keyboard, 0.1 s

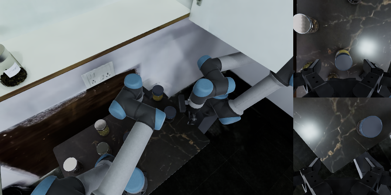R 240 872 432, -2 100 0, 0 0 100, 85. L -53 848 436, 1 100 -2, 71 -3 -71, 85. Camera 1151, 0 84 54, 100 0 0

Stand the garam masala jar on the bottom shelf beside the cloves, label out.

R> d24 f7 s16 q5
